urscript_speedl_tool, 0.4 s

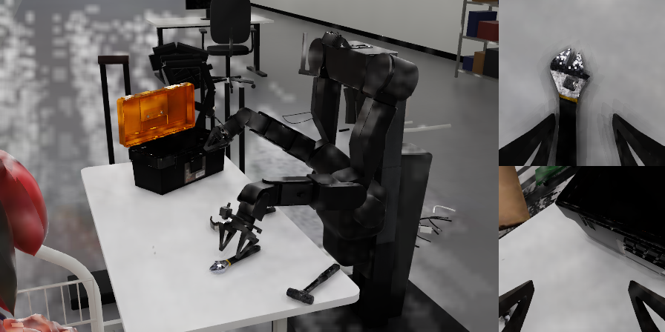R -144 660 1992, -75 61 -25, 0 38 92, 99. L -53 794 1486, -42 80 -44, -74 -1 67, 60. Camera 822, 0 34 94, 100 0 0

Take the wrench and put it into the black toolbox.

speedl(in_tool([0.000, 0.000, 0.000, 0.00, 0.00, 0.00]), a=5) # right
rq_move(2) # right
speedl(in_tool([0.000, -0.001, 0.000, 0.00, 0.00, 0.00]), a=5) # left
rq_move(96) # left
